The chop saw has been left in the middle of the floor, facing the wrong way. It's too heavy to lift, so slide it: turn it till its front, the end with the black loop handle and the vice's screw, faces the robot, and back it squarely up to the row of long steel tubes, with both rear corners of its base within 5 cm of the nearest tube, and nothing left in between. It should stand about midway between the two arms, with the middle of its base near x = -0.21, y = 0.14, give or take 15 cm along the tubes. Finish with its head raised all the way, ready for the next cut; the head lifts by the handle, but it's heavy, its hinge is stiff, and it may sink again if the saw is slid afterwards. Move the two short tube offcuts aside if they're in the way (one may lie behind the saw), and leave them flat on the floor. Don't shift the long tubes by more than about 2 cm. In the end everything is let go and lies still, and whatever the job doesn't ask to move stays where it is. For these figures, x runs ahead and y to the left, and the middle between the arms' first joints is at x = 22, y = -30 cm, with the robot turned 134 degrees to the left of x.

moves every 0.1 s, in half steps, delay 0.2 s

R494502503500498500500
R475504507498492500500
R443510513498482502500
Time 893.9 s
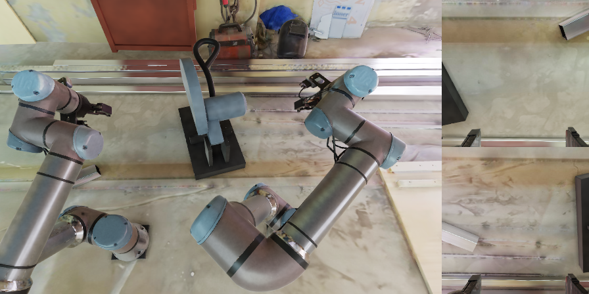C559 R586670395498588547400499498088 L389671390499589546400500499087

R406518519496472502500
R364524522494460503500
R325532521493448505500
R288540511491438505500
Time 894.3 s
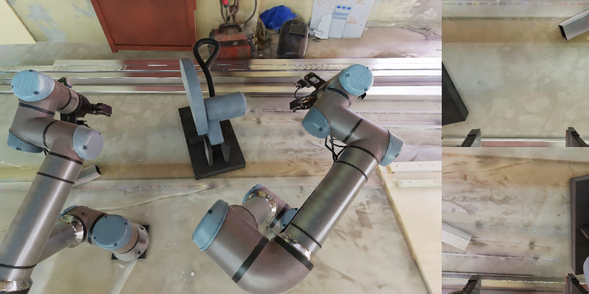C559 R580671396495589546400498492088 L389671390499589546400500499087

R258546494490430503500
R235550473488424503500
R291540470492440501500
R285542451490438501500
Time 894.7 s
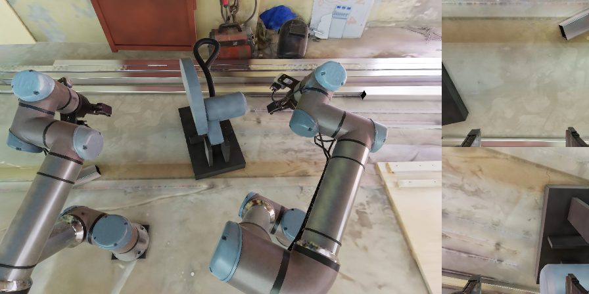C559 R556676398483590540405496468088 L389671390499589546400500499087

R278544428490436499500
R259548402488430499500
R309540414492444499500
R308542396492442499500
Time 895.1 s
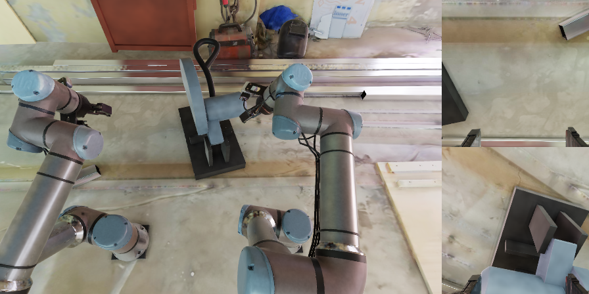C559 R529681393472591530418494444088 L389671390499589546400500499087

R316542379492440497500
R317544363492438497500
R326544353491440495500
R348540357491446495500
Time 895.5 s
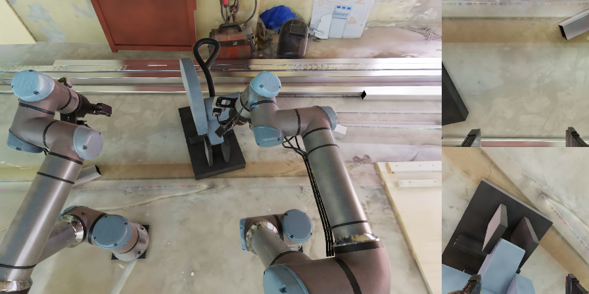C559 R504686381467592519434492425088 L389671390499589546400500499087

R378534373494454497500
R414524401496466496500
R446516436498478498500
R469510461498488498500
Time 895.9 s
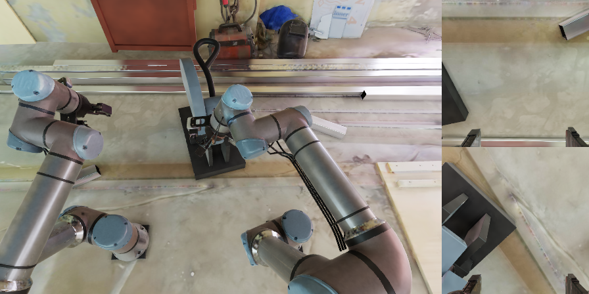C559 R485690364465593508453490412088 L389671390499589546400500499087

R485506480500494500500
R493504491
R498502496
hold
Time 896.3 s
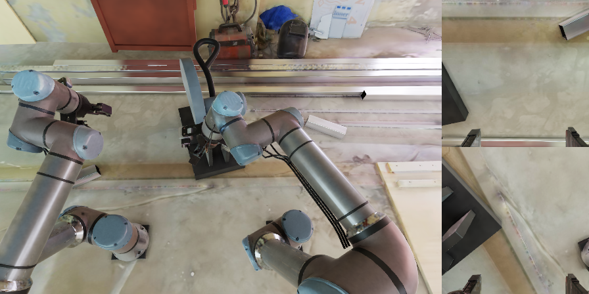C559 R480692358465594504460489409088 L389671390499589546400500499087

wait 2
R495512507502498496500
R485548526504494485500
R465602548510486469500
R444660569520478451500
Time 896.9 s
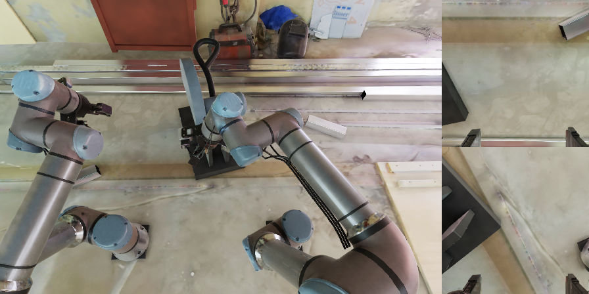C559 R480692358466594505460490409088 L389671390499589546400500499087

R419714578531470438500
R431680563528474448500
R418704552536472445500
R411714535540470445500
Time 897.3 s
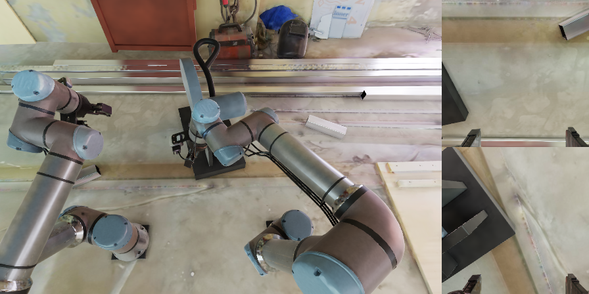C559 R474709365482598509467503406088 L389671390499589546400500499087

R406724519546468444500
R412710504546468450500
R429668494540474461500
R453612492527482475500
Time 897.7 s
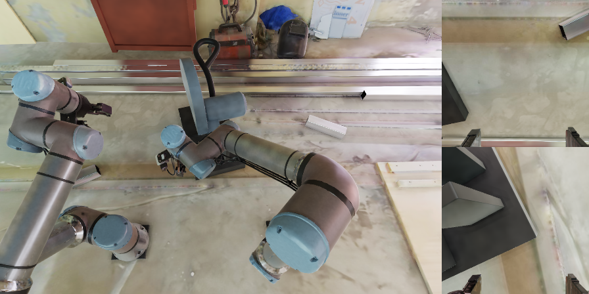C559 R465730370500598521480521404088 L389671390499589546400500499087

R473566493516488484500
R487534495509494491500
R496518498504498496500
R498508500
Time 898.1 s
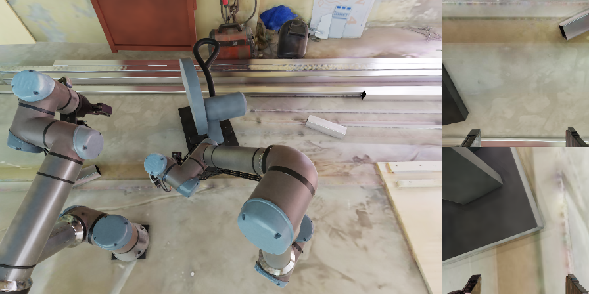C559 R457750370512592537495538408088 L389671390499589546400500499087

R500504502
hold
hold
hold
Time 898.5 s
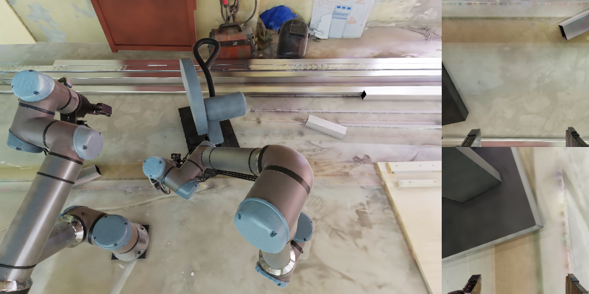C559 R456751369513592538496539408088 L389671390499589546400500499087

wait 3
L503496506
L510484519
L523468542498498498500
L538448570
L556430600496498496500
L574416630493498495500
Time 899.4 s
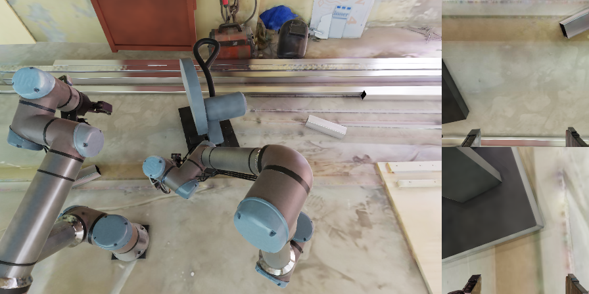C559 R456751370513592538495539408088 L390669392499589545400500498087

L593408658493496495500
L614408684491496493500
L633416706491494493500
L608440662493496495500
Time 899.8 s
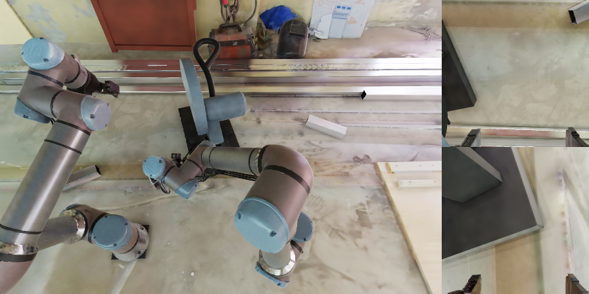C559 R456751370513592538495539408088 L398660406500590543400502497087

L621452675491496495500
L637466685491496495500
L659480707491494495500
L632490666493496495500
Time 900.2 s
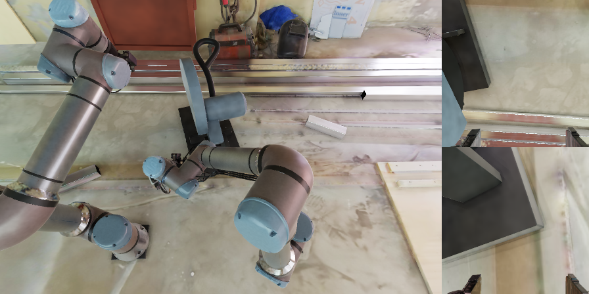C559 R456751370513592538495539408088 L412651428502591540400504495087

L645506670491496495500
L655524671491496495500
L670542679491494495500
L638540641494496497500
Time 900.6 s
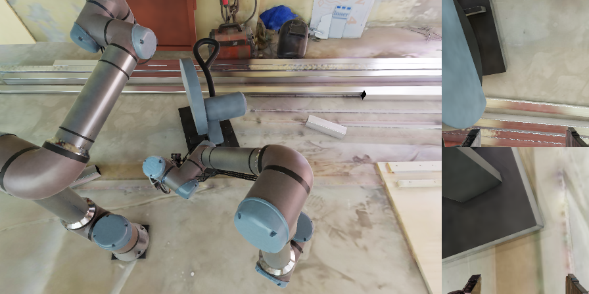C559 R456751370513592538495539408088 L429649450503593537400506493087

L641554636492496497500
L640566628492496497500
L646578624492496497500
L642584614492496499500
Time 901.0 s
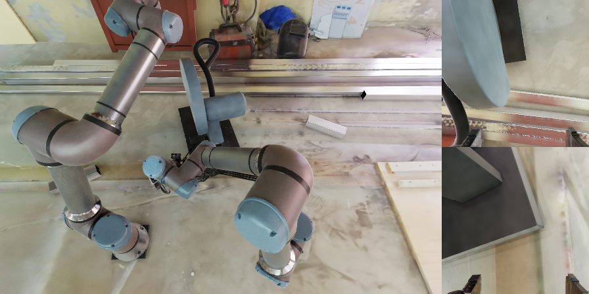C559 R456751370513592538495539408088 L447654469504594534401507491087

L628584598494496499500
L606574578496496498500
L579558555
L550538534
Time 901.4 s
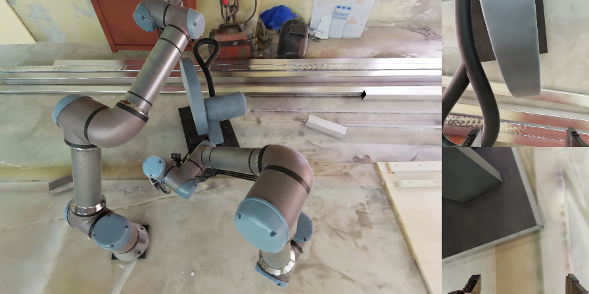C559 R456751370513592538495539408088 L464663483504595531401508489087

L530524519
L515514510
L509508505
L504504504
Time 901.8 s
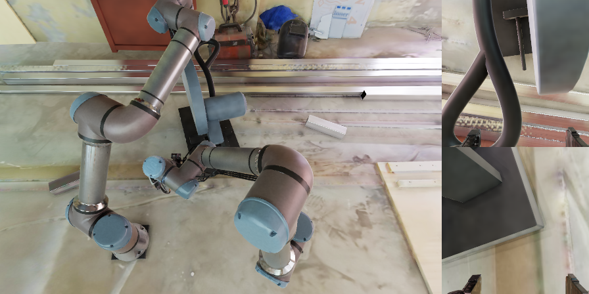C559 R456751370513592538496539408088 L471668488504595531401508488087

L504502502
hold
hold
hold
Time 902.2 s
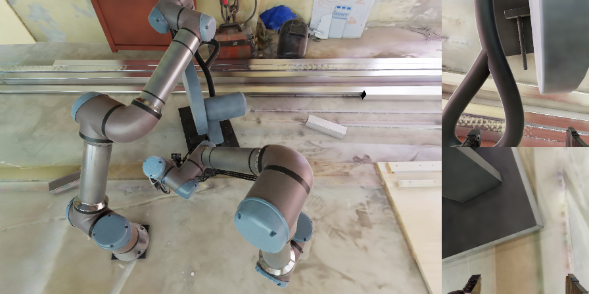C559 R456751370513592538496539408088 L472669489504595531401508487087

hold
hold
R502504500500500500460 L496490496502498496474
R504508502500500500460 L491478493503498494474
R504510504500500500460 L487468489505496489474
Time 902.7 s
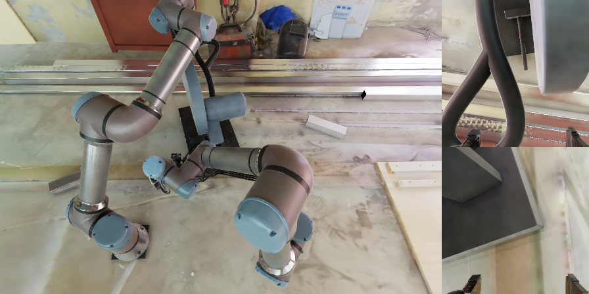C559 R456751370513592538496539408088 L472669489504595531401508487087

R504510504 L483464490507496489490
R507512505500500500460 L481460492509496487481
R507512505500500500460 L479458496509494487495
R509514505500500500460 L478456501509494487500
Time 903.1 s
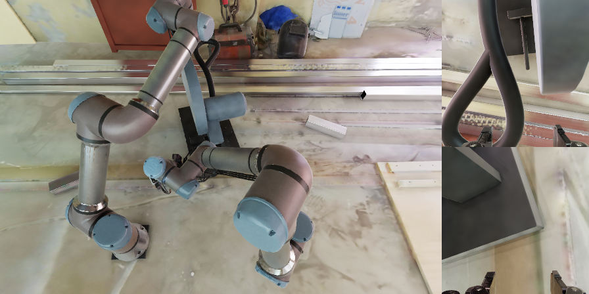C559 R457752370513592538496539408061 L471667488506595532402511487066

R507512505500500500460 L480460502507496489500
R507512505500500500462 L481460510507496489500
R507512505500500500476 L482462518505496491500
R509512505500500500489 L483460524505496491500
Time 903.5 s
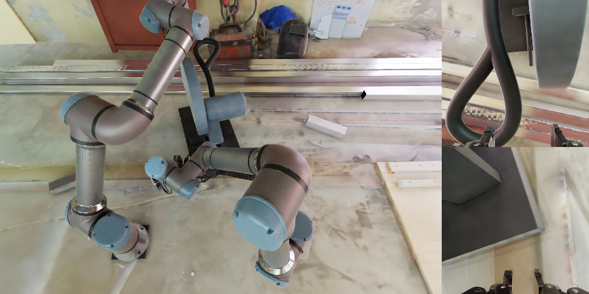C559 R458754371513592538496539408018 L469662488511593535403517485061

R507512505500500500492 L487466524505498493500
R509512505 L500488518500500500500
R509514507 L512502513498502504500
R509514507 L517510508497502506500
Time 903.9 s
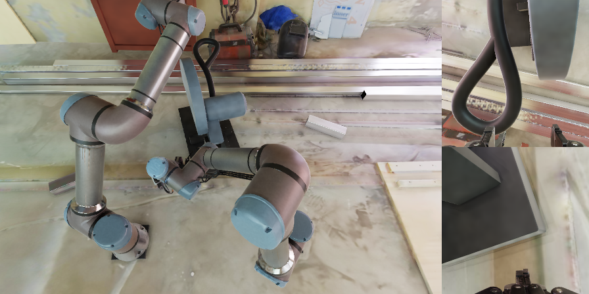C559 R458755371513592538496539408000 L467657490513592537403520484061

R509514507 L521522504495502507500
R509514507 L520530500495502507500
R509514505 L520538498495502507500
R507512505 L516536496497502506500
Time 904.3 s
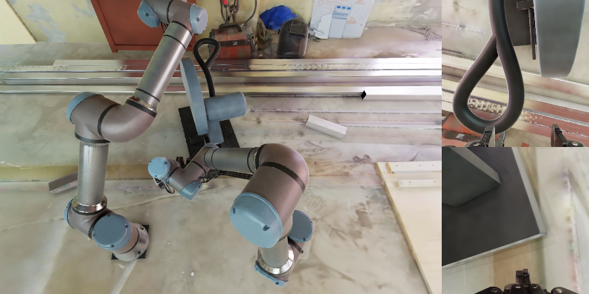C559 R459757372513592538496539408000 L469658491512593536403518485061

R507512505 L514540496496502504500
R509512505 L512542499496502504500
R509514505 L510542499
R509512505 L508534499498502504500
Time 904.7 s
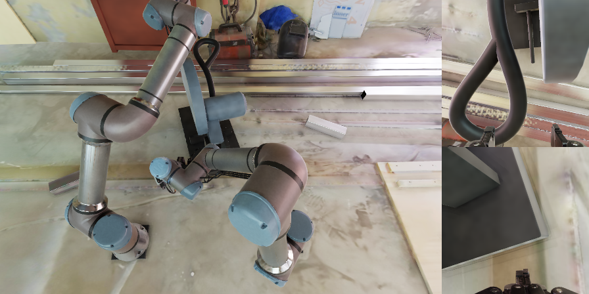C559 R460758373513592538496539408000 L471663491510594534402515485061

R507512505 L508534501
R507512505 L506536503498502504500
R507512505 L506540503
R507512505 L504534504
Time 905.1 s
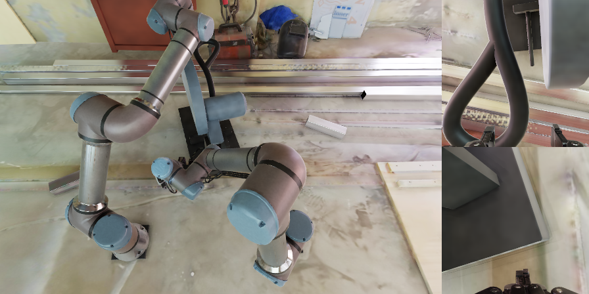C559 R461760373513592538496539408000 L472668491508594533402514485061

R507512505 L505538505498502504500
R509512505 L505538505
R509514505 L505540507
R509512505 L505538507
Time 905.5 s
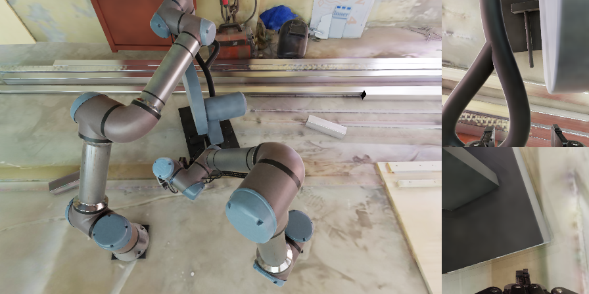C559 R462761374513592538496539408000 L473673492507594532402512486061

R507512505 L503542508498502502500
R507512505 L503544510
R507512505 L503546510496502504500
R507512505 L503540510
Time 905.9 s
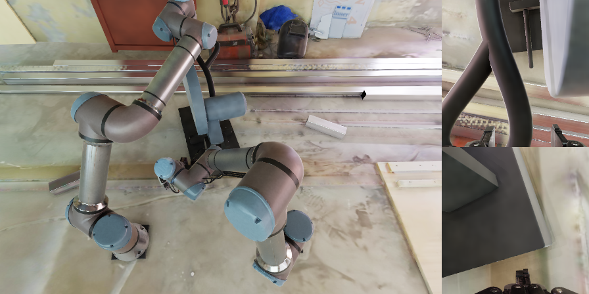C559 R463762374513592538496539408000 L474677492506595532402511486061

R507512505 L501542512498502504491
R509512505 L503542512498502504491
R509512505 L502546514498502502491
R509512505 L501540512
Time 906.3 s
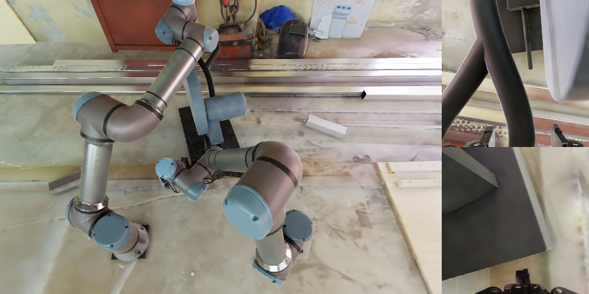C559 R464764375513592538496539408000 L474682493505595531401510487061

R509508505 L499530508498500502482
R511506505 L496520504500500500487
R515502504 L490512503500498500487
R516502502 L488508501500498500487
